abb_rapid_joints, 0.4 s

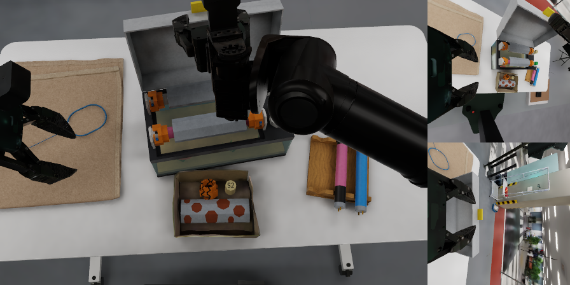R joints -67 -25 65 -99 -90 27 -65, 642 12 309, 89 14 -44, 15 -99 -1, 66. L joints -78 81 -75 -119 38 40 -60, 406 253 226, 6 -50 -87, -99 -16 2, 63. Camera 152 5 824, 41 0 -91, -2 -100 -1
T_ROB_R: MoveAbsJ [-66.7,-24.7,64.9,-99.4,-89.8,26.8,-65.4], vmax, fine, tool0;
T_ROB_R: g_MoveTo 66.4;
T_ROB_L: MoveAbsJ [-77.5,80.5,-75.5,-119.4,37.7,39.9,-60.4], vmax, fine, tool0;
T_ROB_L: g_MoveTo 62.7;

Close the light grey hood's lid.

T_ROB_R: MoveAbsJ [-66.7,-24.4,65.0,-99.1,-89.7,26.6,-65.4], vmax, fine, tool0;
T_ROB_R: g_MoveTo 66.8;
T_ROB_L: MoveAbsJ [-77.4,81.2,-75.5,-119.8,37.7,39.5,-60.6], vmax, fine, tool0;
T_ROB_L: g_MoveTo 64.1;
